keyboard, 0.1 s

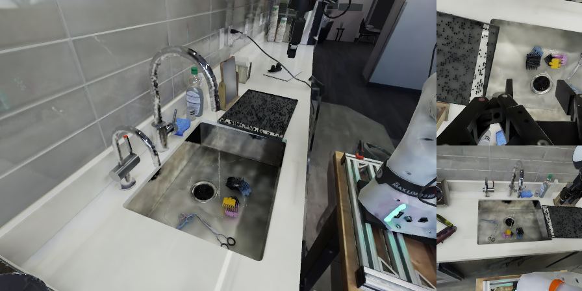R 239 158 709, 0 100 -6, -22 -5 -97, 53. Camera 688, 3 60 80, 100 -5 0

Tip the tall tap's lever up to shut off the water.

> a12 f8 w3 j1 x14
